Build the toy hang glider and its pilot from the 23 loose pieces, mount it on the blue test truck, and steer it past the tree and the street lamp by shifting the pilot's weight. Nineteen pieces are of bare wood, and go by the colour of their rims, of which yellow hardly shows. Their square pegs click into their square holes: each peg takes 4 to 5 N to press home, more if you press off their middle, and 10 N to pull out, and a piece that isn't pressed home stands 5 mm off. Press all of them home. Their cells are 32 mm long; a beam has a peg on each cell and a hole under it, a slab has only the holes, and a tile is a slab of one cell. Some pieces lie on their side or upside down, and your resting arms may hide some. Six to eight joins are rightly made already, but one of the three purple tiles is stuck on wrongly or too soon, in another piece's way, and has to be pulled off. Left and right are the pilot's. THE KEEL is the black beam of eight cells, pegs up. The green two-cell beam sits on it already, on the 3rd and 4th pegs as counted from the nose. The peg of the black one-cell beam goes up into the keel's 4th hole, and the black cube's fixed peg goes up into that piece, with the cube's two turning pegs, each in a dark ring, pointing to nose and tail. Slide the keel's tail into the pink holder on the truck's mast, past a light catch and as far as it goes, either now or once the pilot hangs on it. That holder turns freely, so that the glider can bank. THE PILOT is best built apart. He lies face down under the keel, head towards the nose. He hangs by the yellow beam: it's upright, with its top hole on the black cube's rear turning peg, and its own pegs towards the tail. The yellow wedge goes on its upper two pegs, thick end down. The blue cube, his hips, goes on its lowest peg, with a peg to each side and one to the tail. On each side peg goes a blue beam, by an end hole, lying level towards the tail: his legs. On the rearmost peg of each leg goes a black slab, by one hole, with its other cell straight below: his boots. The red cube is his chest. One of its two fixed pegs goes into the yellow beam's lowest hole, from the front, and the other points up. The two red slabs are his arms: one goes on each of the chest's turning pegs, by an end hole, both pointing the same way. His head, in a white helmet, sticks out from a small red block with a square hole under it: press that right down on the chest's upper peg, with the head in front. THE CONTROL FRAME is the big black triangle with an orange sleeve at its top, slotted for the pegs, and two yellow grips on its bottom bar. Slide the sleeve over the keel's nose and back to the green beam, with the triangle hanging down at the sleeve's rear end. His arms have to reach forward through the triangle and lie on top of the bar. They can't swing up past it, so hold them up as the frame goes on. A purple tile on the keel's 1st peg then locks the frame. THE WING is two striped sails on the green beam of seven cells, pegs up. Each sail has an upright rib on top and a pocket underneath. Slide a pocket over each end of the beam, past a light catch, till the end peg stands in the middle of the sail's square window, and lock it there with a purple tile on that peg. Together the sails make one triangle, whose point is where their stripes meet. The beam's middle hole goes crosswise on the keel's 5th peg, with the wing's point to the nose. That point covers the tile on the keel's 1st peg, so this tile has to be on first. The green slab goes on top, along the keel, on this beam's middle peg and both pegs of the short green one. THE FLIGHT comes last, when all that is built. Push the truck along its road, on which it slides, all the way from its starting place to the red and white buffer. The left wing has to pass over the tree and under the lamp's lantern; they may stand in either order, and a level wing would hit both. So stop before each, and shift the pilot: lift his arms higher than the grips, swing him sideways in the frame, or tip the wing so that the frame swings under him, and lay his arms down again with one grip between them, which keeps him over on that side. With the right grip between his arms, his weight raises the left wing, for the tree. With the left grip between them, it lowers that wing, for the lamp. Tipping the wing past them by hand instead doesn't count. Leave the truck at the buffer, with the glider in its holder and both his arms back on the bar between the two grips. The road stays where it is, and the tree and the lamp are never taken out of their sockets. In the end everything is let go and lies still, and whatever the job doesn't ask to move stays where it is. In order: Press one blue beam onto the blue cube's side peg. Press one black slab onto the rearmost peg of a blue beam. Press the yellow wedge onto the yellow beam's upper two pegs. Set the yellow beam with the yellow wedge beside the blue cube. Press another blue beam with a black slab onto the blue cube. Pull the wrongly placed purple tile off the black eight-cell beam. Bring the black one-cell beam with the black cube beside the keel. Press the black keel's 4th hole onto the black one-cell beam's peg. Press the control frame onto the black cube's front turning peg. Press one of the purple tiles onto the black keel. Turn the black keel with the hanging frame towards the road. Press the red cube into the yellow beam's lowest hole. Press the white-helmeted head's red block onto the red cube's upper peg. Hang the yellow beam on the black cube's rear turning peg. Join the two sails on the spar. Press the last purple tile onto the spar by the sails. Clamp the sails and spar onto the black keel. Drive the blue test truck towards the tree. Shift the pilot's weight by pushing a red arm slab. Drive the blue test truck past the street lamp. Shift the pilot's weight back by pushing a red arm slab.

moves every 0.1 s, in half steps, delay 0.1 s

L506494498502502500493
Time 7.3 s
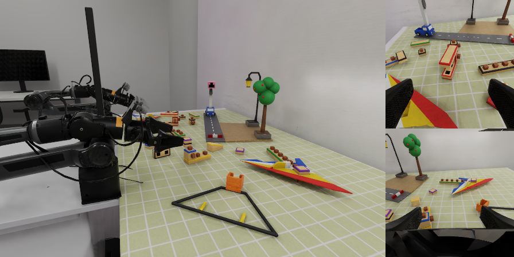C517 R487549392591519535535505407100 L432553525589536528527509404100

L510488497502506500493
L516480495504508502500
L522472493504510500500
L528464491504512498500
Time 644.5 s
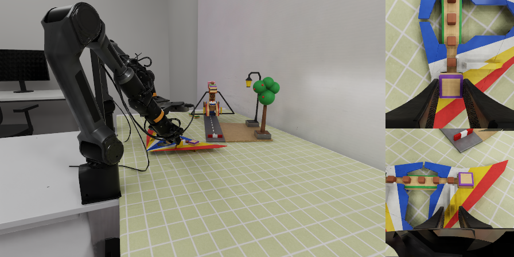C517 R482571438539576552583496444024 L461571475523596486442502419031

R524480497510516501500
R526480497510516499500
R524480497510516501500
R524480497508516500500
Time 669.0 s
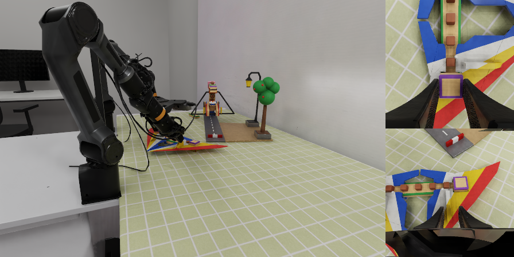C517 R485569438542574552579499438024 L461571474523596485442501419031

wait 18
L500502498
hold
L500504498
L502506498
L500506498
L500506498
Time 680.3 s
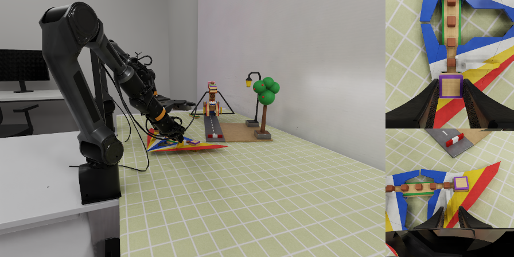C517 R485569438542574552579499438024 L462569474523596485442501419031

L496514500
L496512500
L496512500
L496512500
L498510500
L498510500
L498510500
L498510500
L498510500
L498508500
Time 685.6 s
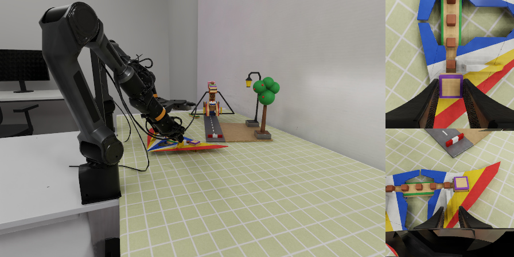C517 R485569438542574552579499438024 L462572474524596485442501418031

L496508502
L498500502
L500492502
L500486502
L500478502
L500476502
L502476502
L504478502
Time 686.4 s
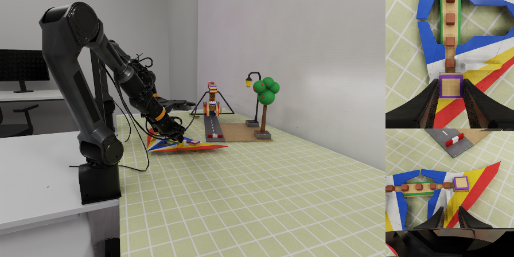C517 R485569438542574552579499438024 L461571474522596485442501419031

L504480502
L504480502
L506480502
L506480502
L504480502
L504482500
L504482500
L504482502
L504482502
L504482502
L504482502
L504482502
L504482502
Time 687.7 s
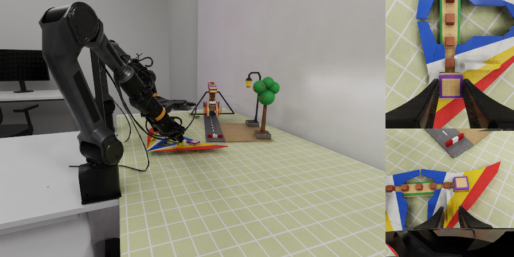C517 R485569438542574552579499438024 L461571474521597485442501419031

L504484502
L504490500
L502494500
hold
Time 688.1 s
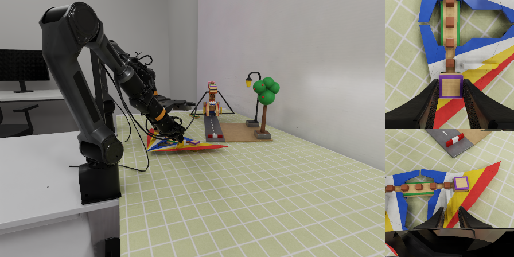C517 R485569438542574552579499438024 L462569473522596485442501419031

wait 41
L500506502
L498512502
L498512502
L496516504
L494518506
L494518504
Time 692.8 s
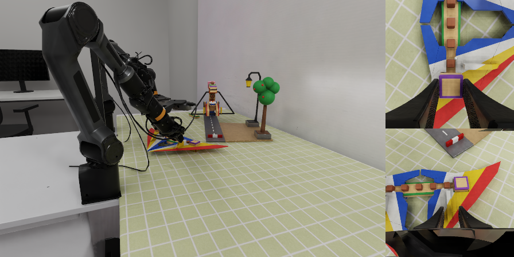C517 R485569438542574552579499438024 L462569474523596485442501419031

L496514502
L498510500
L498510500
L496510500
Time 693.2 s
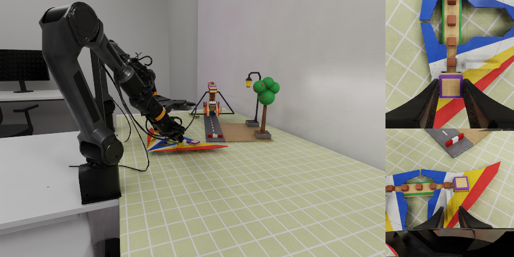C517 R485569438542574552579499438024 L462570474523596485442501418031

L496510500
L496510500
L496510502
L496510500
L498508500
L498508500
L498508500
L498506500
L498508500
L498508500
L498506500
L498506500
L498508500
L498508500
L498506500
L498506500
L498508500
L498508500
L498506500
L498506500
L498506500
L498508500
L498508500
L498506500
L498506500
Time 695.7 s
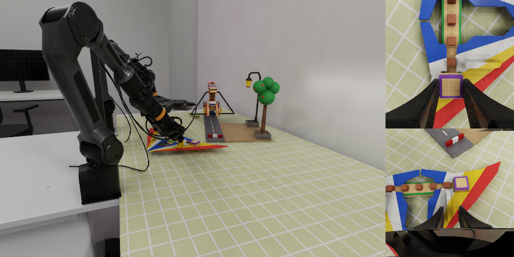C517 R485569438542574552579499438024 L461570474523596485442501419031

L498506500
L498506500
L498506500
L498506500
L498504500
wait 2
L498504500
L498506500
L498504500
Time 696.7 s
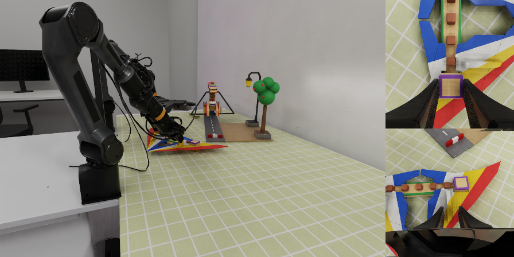C517 R485569438542574552579499438024 L461571474523596485442501419031

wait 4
L502502500
hold
hold
hold
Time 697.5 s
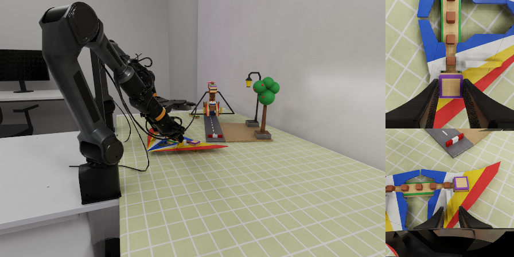C517 R485569438542574552579499438024 L461571474522596485442501419031

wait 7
L502500498
hold
L502502498
L502504496
L502506496
L500506498
L500506498
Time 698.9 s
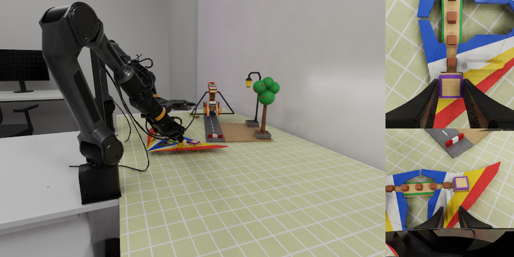C517 R485569438542574552579499438024 L462572474523596485442501418031

L498508498
L498508498
L498508498
L496508500
